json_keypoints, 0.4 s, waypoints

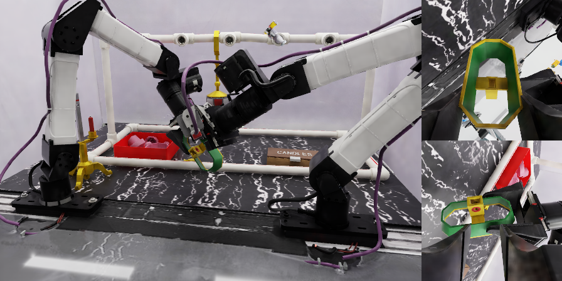R 100 -26 158, 28 76 -59, 33 49 80, 40. L 149 3 130, -35 -61 -71, -12 -72 68, 64. Camera -589 -155 383, 94 15 -31, 16 -99 0
{"right": {"points": [66.2, -116.8, 228.4, 89.6, -40.3, 134.1, 109.7, -10.7, 182.1]}, "left": {"points": [190.7, 76.4, 215.7, 143.7, -27.1, 158.9, 153.4, 33.5, 102.0]}}

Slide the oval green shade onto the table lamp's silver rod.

{"right": {"points": [63.8, -118.2, 220.8, 86.1, -42.0, 126.1, 105.2, -11.6, 173.7]}, "left": {"points": [190.2, 76.2, 216.4, 144.2, -21.0, 153.4, 151.9, 28.3, 107.9]}}
